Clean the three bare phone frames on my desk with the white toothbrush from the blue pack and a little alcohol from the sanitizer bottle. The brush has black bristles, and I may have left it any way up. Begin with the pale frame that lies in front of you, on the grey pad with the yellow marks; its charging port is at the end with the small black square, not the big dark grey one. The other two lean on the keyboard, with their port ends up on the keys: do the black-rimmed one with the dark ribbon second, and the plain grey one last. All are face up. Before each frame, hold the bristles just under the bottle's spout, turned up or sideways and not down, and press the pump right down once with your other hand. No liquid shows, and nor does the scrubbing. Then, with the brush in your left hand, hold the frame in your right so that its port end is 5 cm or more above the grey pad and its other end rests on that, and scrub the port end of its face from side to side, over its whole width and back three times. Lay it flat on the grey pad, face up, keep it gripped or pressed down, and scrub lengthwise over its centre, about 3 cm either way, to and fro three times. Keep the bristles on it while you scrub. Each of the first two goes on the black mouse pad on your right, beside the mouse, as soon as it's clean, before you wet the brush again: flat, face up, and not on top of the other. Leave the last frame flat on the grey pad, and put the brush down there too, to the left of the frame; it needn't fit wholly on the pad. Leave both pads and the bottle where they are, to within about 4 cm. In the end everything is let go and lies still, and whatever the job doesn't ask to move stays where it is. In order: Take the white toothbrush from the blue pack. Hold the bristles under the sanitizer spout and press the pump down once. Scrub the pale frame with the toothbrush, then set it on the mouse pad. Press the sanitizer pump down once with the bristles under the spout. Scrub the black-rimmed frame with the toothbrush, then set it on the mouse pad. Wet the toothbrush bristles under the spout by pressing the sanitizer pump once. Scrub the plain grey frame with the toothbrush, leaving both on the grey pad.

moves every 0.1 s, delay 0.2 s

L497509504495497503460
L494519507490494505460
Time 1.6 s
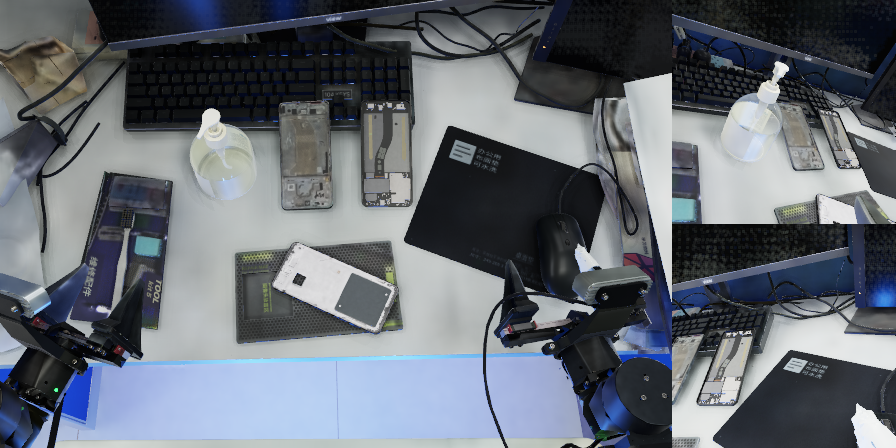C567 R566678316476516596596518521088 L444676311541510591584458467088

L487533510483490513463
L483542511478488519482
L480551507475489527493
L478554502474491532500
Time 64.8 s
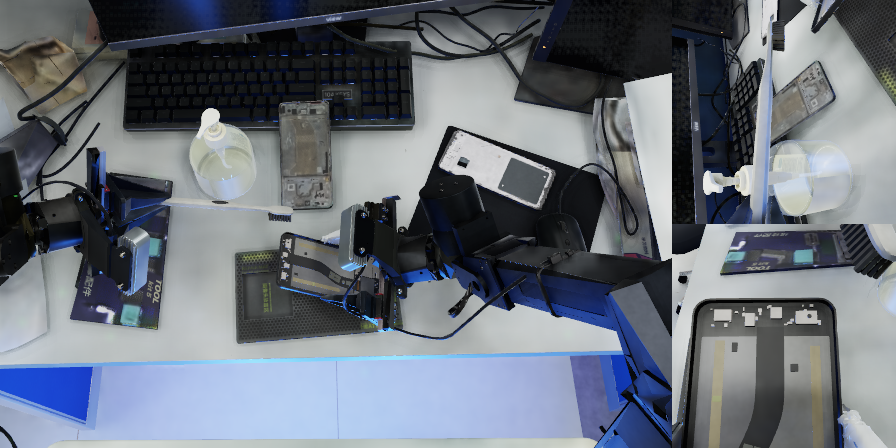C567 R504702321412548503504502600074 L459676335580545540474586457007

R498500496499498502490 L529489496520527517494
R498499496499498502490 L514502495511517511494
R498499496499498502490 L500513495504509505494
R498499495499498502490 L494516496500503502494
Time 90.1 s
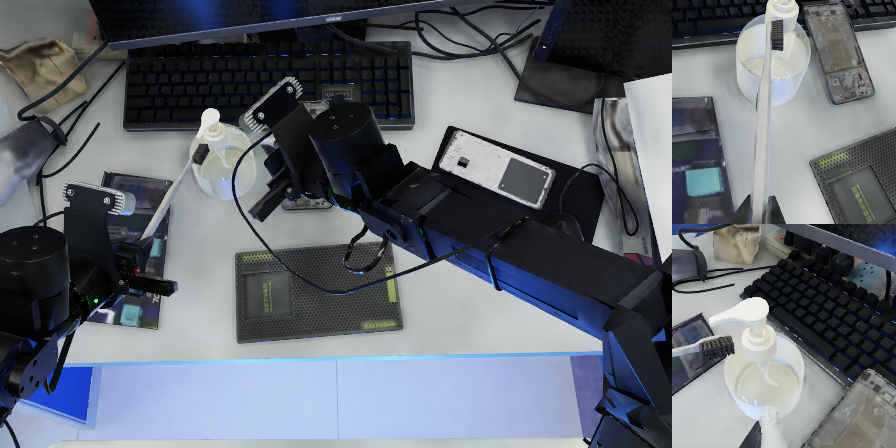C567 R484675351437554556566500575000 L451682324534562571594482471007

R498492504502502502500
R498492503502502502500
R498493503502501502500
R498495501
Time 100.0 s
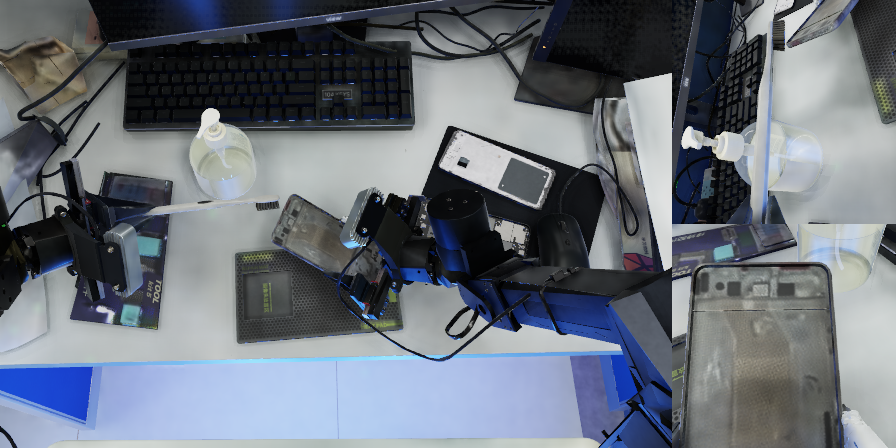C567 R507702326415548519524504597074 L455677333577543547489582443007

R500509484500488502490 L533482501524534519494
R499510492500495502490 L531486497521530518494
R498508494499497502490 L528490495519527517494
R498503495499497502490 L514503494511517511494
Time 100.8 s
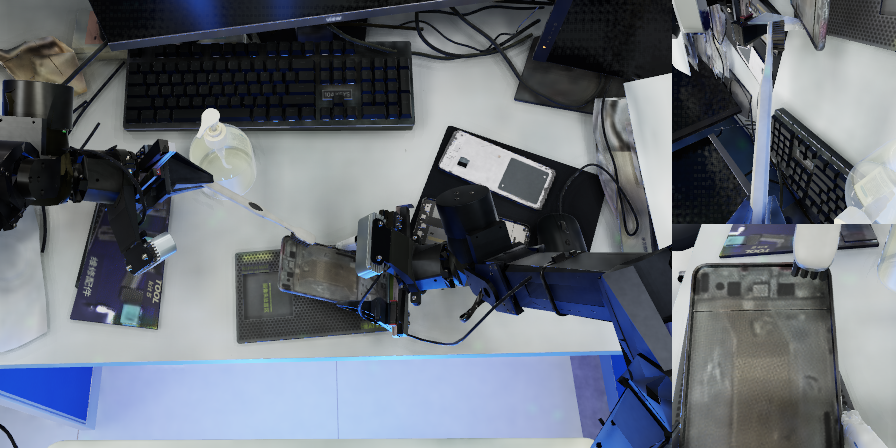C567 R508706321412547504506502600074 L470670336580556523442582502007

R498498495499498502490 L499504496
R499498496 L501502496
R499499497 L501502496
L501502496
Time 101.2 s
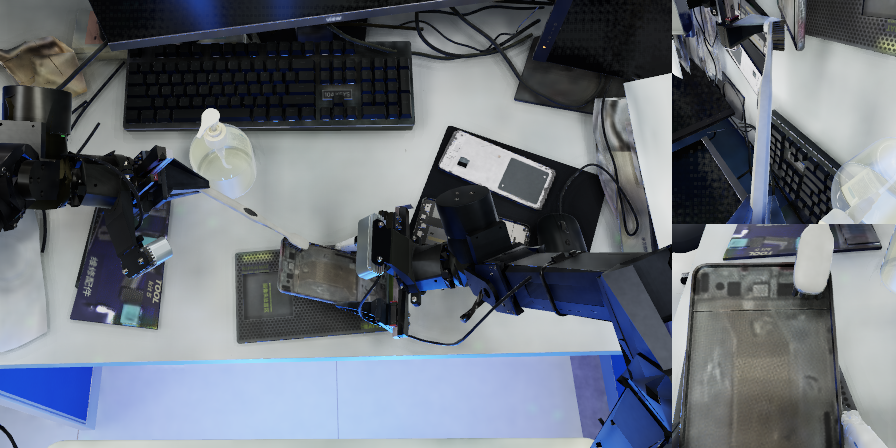C567 R508705320411546503504502600074 L469673336579557522441581502007

L501502496
L501501496
L501500497
L500500498
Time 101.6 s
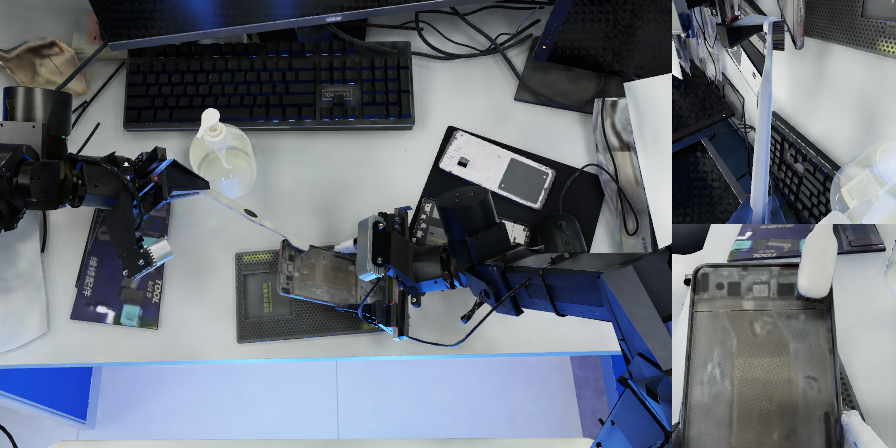C567 R508705319411545502504503600074 L469673336580556522442581502007

hold
hold
hold
hold
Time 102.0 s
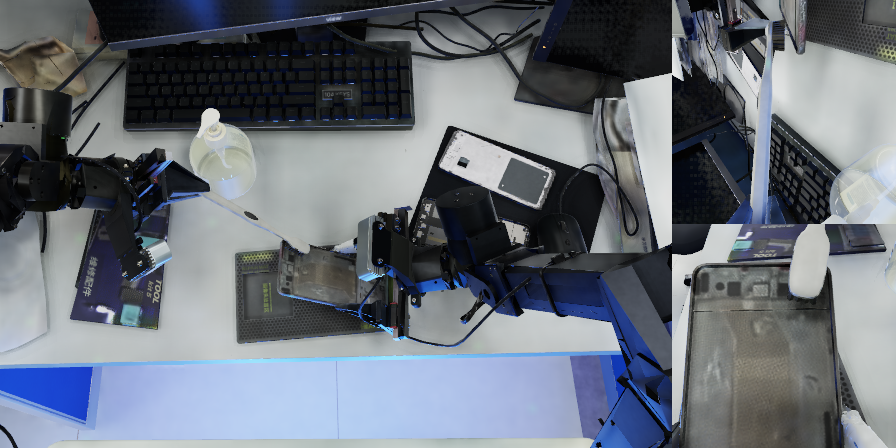C567 R508705319411545502504503600074 L469673335580556521442582501007

R500501500 L499503500
R500503500 L498505500
R500504500 L498507500
R500506500 L498506501
R500506500 L499503501
R500505500 L500501502
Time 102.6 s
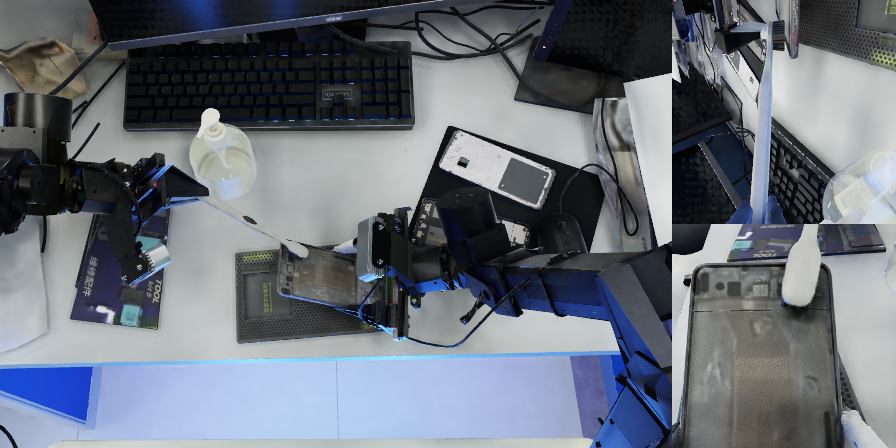C567 R508706319411545502504502600074 L468675335580556520442582501007

R500503500
R501503500
R501503500
R501503500
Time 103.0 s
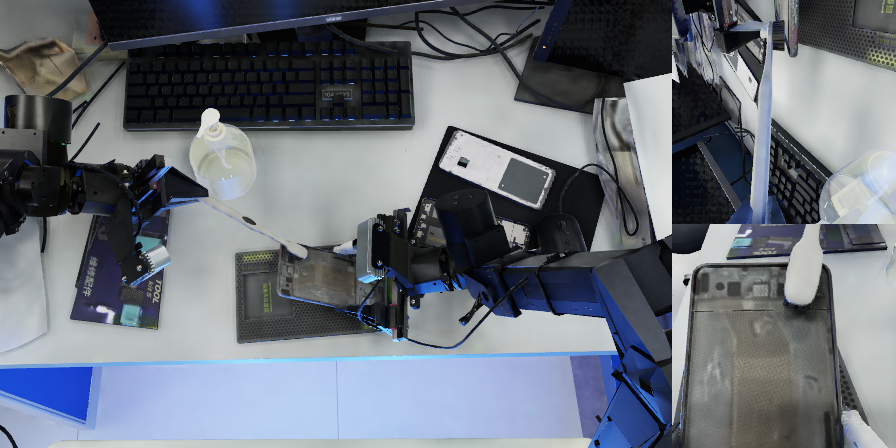C567 R508706320411545502503502600074 L468676335580556521442582501007

R501503500
R501503500
R501503500
R501502500
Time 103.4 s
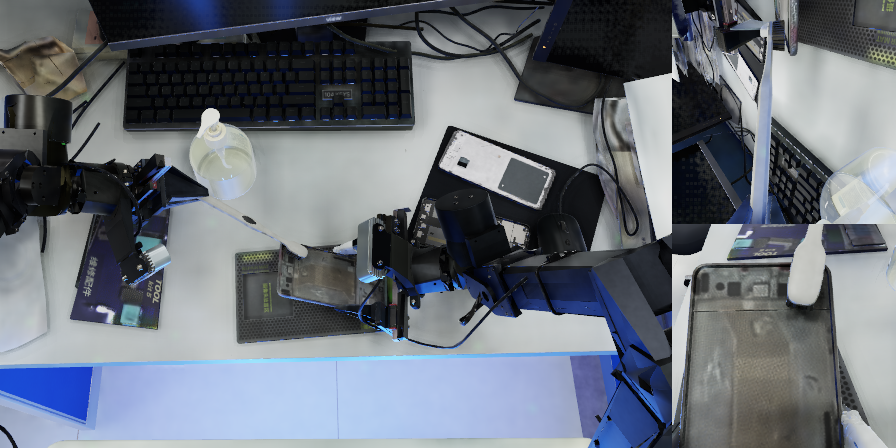C567 R508707319410544502503502600074 L468676335580556521442582501007

R501502500
R501502500
R501502500
R501502500
hold
hold
R501502500
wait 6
L498502500
L496505500
L495507500
L495508500
L496506505503499501494
L497504510505498502494
L497505496499500503494
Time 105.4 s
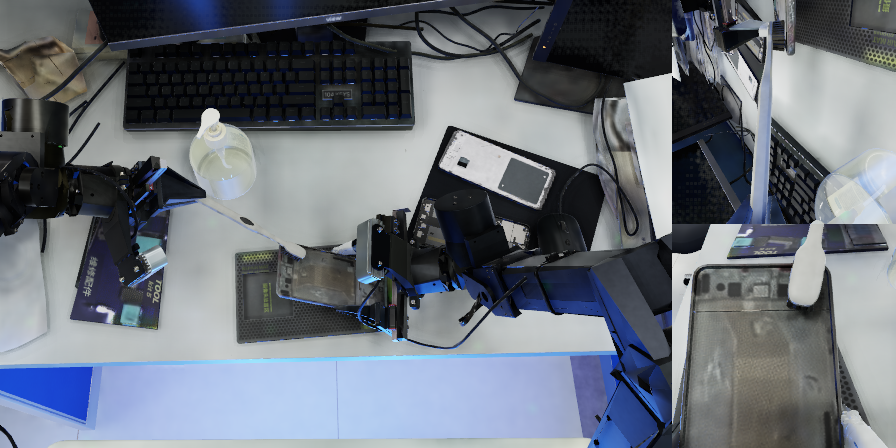C567 R507707319411545502503501600074 L467677335581555521444583501007

L497506479491501503494
L497508467485503503494
L498508463484503503494
L498505476489502502494
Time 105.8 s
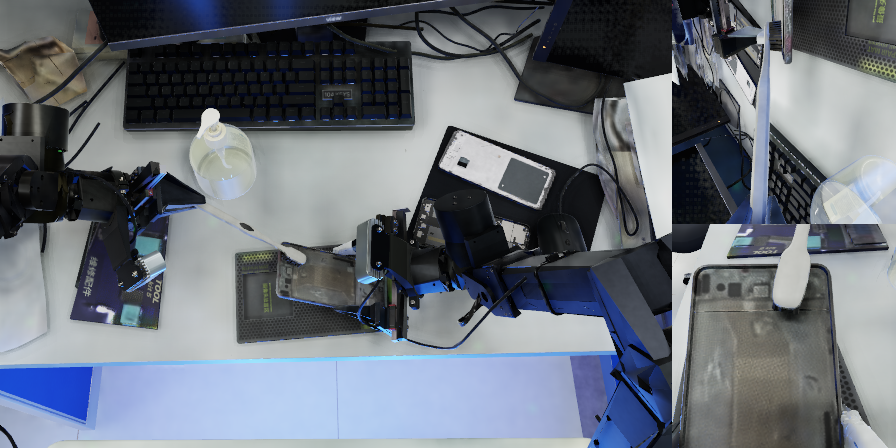C567 R507707319411545502503501600074 L467678330581556516444582497007

L498504489495501502494
L498501510505499501494
L498498525512498501494
L498498535516496501494
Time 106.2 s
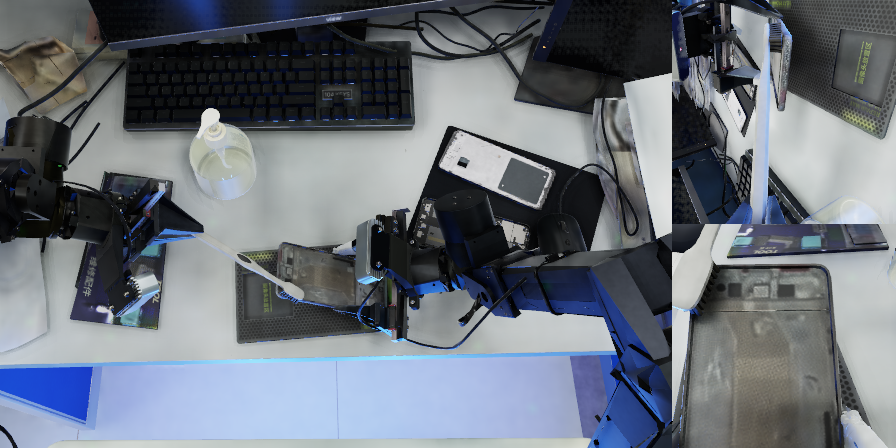C567 R507707319411545502503501600074 L467679326581557510443582491007

L498498537516495502494
L497499524510496502494
L497501511504498502494
L497503490495500502494
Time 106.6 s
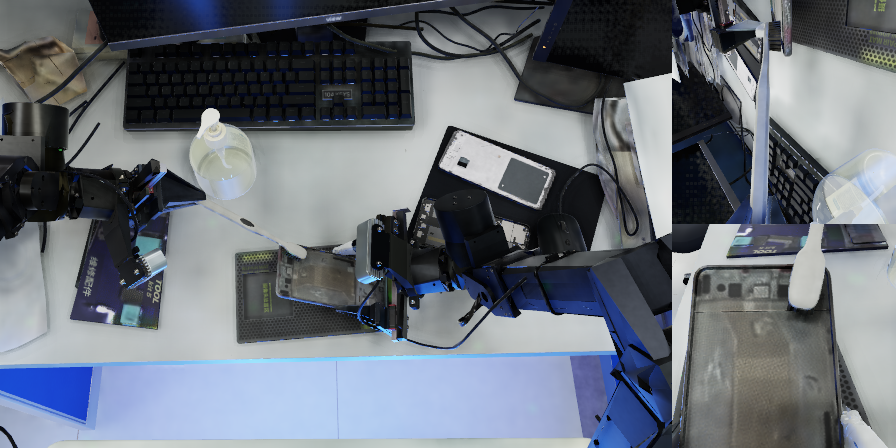C567 R507707319411545502503502600074 L467678336581554522444583503007

L497505476489502502494
L498506466485503503494
R500500500 L498507463484503502494
L498505476489502502494
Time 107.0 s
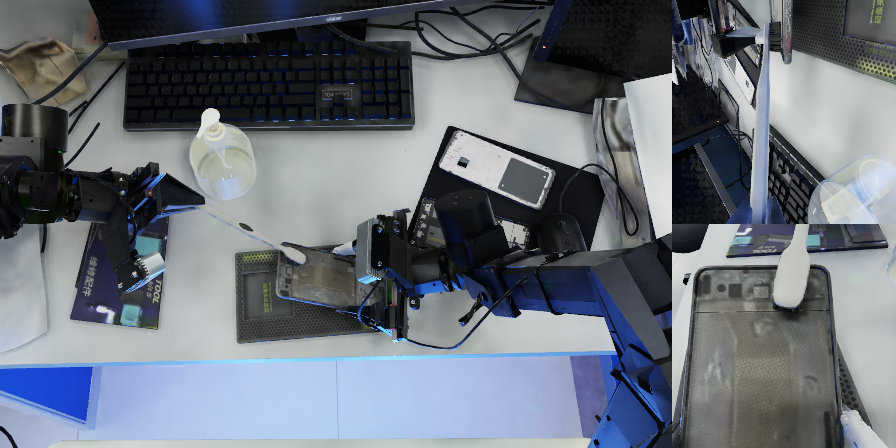C567 R508707319411545502503502600074 L467679330581556516444582496007

L498504489495501502494
L498500510505499502494
L498498525512498501494
L498498535516496501494
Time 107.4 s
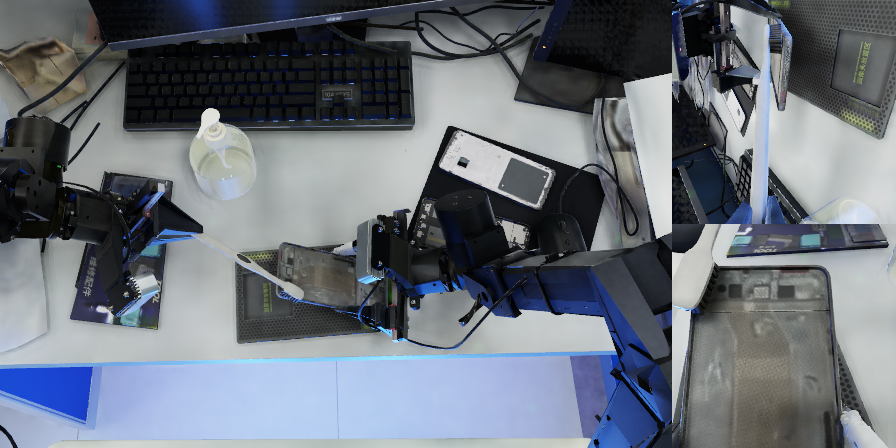C567 R508707319411545502503502600074 L467679325581558510443582490007

L498498537516496501494
L498499524510497502494
L498501511504498502494
R500500500 L497503491496500502494
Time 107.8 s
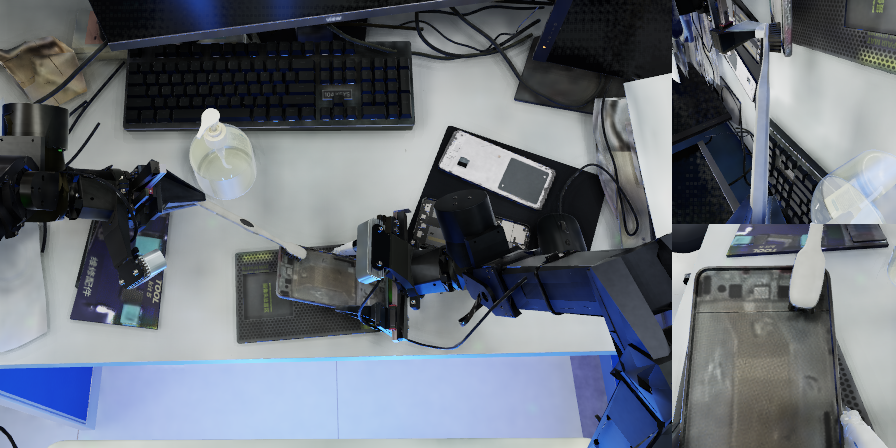C567 R508707319411545502504502600074 L467678336581554522444583503007

L497504477489501503494
L497506466485502503494
L498507463484503503494
L498505476490502502494
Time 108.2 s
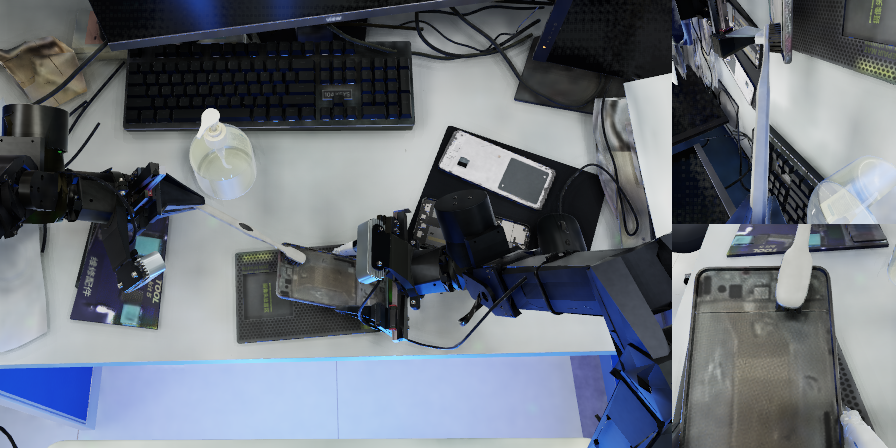C567 R508707319411545502503502600074 L467679330581556516443582496007

L498504489495501502494
L498501510505499501494
L498499524511498501494
L498498532515497501494
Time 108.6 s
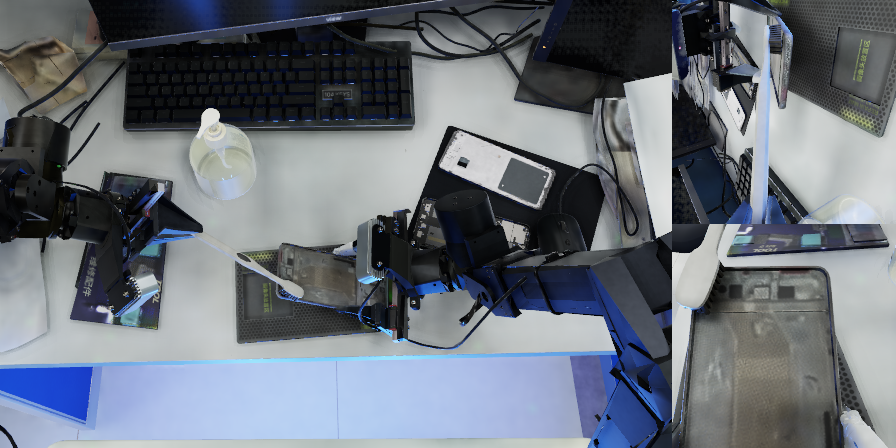C567 R508707319411545502503502600074 L467679326581557511443582492007

L498498534515496501494
L498499523510497502494
L497500510504498502494
L497501503
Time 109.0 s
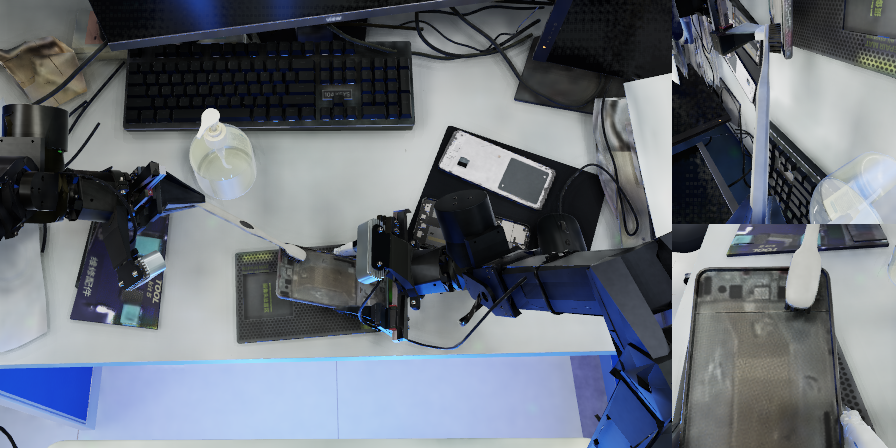C567 R508707319411545502503502600074 L467679336581554522444583504007

L498502502
L498502502
L497502502
L498502502
L498502502
L498502502
L498502502
L498501502
L498501502
L498501501
L498502501
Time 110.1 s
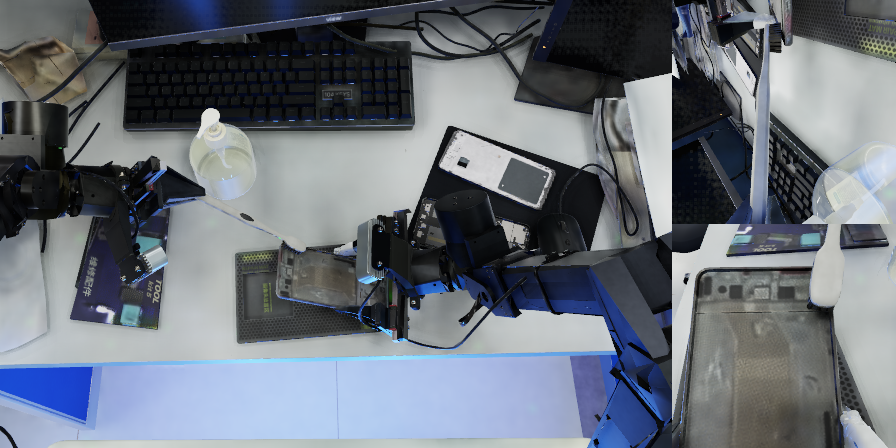C567 R508707319411545502503502600074 L467678337581554523444582504007

L498502501
L498501501
L499501501
L499502501
L499501501
L499501501
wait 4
R500501500 L501497501499499500494
R499501500500500498490 L503492501
R498503500500500491490 L507485502502499498494
R497506500499500484490 L512479501505499494494
R496507500500500480490 L513485492504500489494
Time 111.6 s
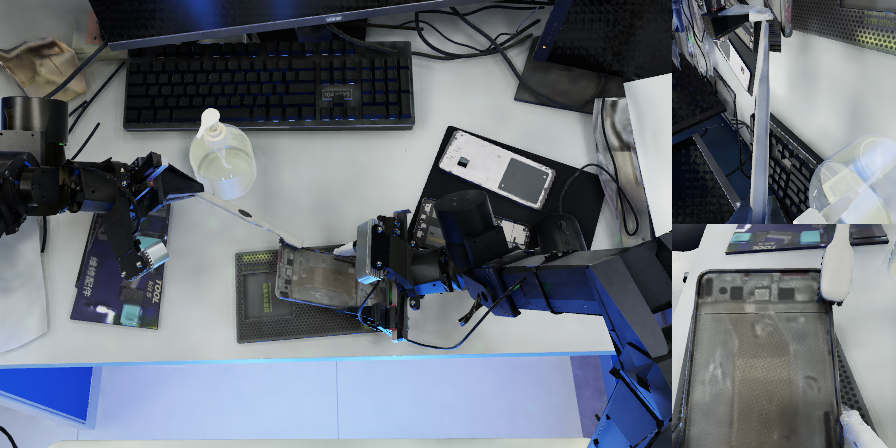C567 R508708319413549502504503600074 L466678339577558526439579502007

R496506500501499479490 L513495482501501485494
R497504500501499482490 L511504476499502484494
R497503501502499484490 L510504475500502483494
R496502502502499490490 L510504475501502483494
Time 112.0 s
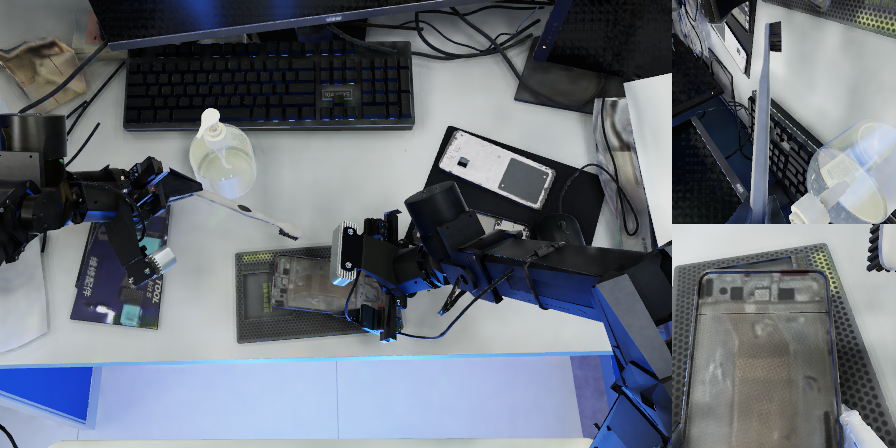C567 R507712319427568501505505600074 L466679337577554534441581503007

R496501502502499496490 L511503475501503483494
R496501502502499499490 L511506475500504485494
R495500503502499499490 L511509473498505487494
R494500503502498499490 L511507479498506489494
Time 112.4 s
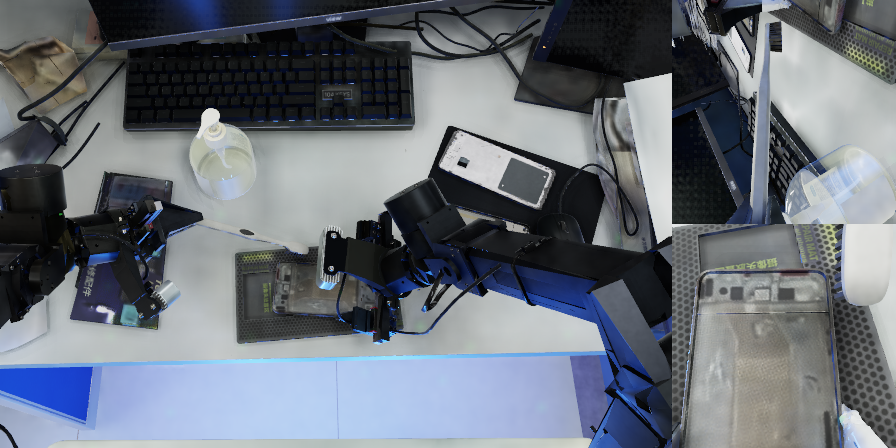C567 R508715319437577500506504600074 L465687330580545540451587500007

R495500503502499499490 L511502486500507491494
R496501502 L511502488499507491494
R496501502 L511505487497507492494
R496501502503499499490 L511503486497508492494
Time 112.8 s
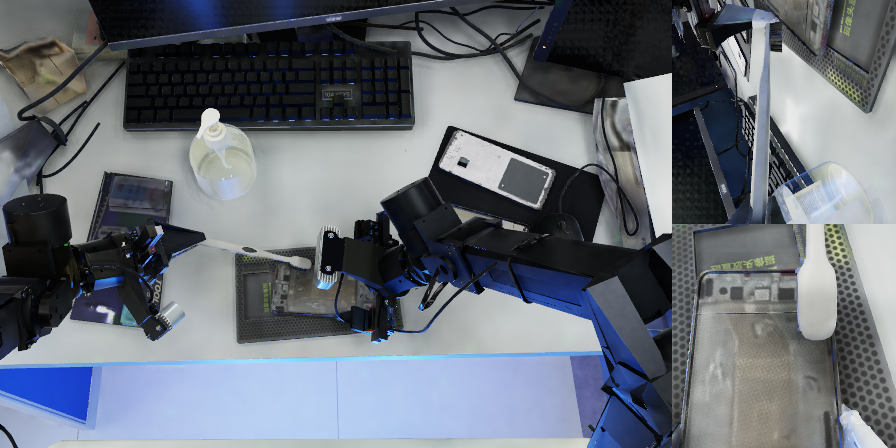C567 R507715319437578500505504600074 L465693328580543541453588500007

R496501502503499499490 L511500487497508492494
R496501502 L511496487498507492494
R497501502 L511495487498507493494
R497500502 L510495487498507493494
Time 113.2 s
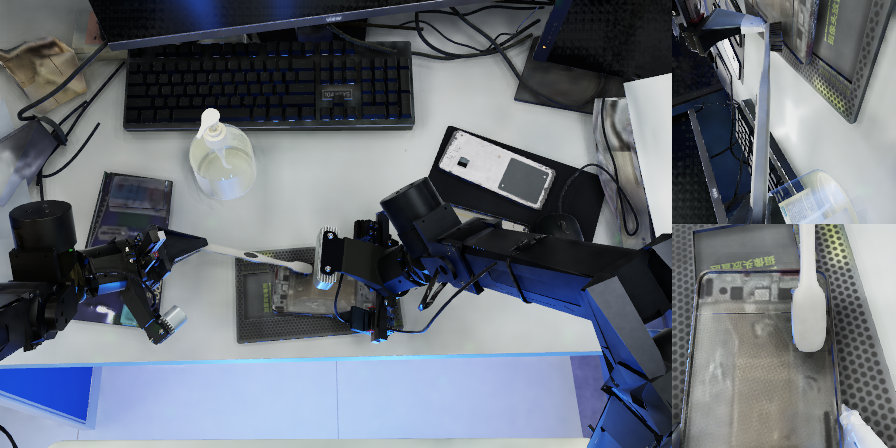C567 R507715319437578500505504600074 L465696327581543541454589499007

R496500502 L510495487497507493494
R496501501 L510495487497507493494
R497501501 L510495487497507494494
R497500502 L509494488498507494494
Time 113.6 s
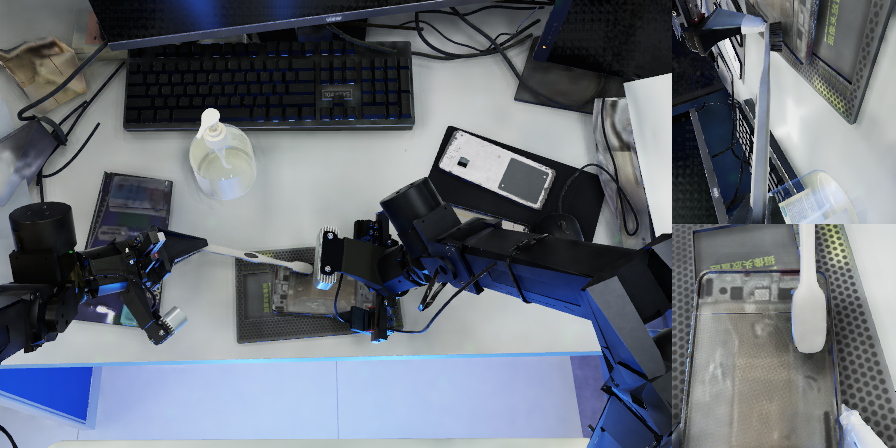C567 R507715319437578501505503600074 L465696327581542541454589499007

R497500501 L507494492499505495494
R497500501 L505495495500503497494
R497500501 L503497498
R498500501 L501497499
